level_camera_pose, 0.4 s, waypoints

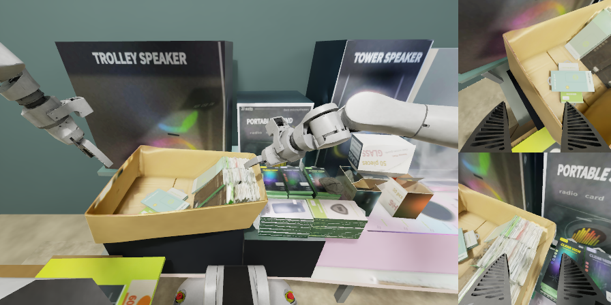R 113 386 592, -29 71 65, 91 0 41, 101. L -468 350 564, 18 93 30, 86 0 -52, 109. Base. Camera 1312, 0 50 87, 100 0 0
R528597398471571565591500541101 L383587391518593530586500448109 B500500500

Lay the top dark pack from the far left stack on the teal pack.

R550598400486570570598499521101 L383587391518593531586500448110
